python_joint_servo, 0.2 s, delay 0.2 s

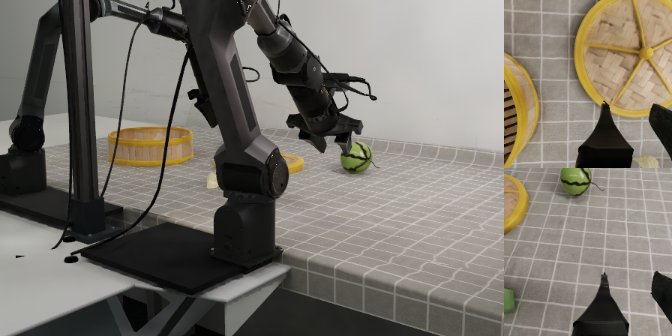R joints 7 66 -27 1 10 -1, 298 -264 115, 70 8 -71, 11 -99 0, 45. L joints -27 107 -88 6 55 -30, 405 113 115, 31 -7 -95, -1 -100 7, 43. Camera -721 -872 336, 76 61 -22, 62 -78 0
right.servo_j([0.122, 1.147, -0.469, 0.014, 0.174, -0.012])
right.gripper.move(0.045)
left.servo_j([-0.469, 1.875, -1.529, 0.103, 0.961, -0.523])
left.gripper.move(0.043)

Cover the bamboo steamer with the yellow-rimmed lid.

right.servo_j([-0.071, 1.026, -0.451, 0.045, 0.317, -0.043])
right.gripper.move(0.046)
left.servo_j([-0.495, 1.978, -1.680, 0.123, 0.995, -0.436])
left.gripper.move(0.042)
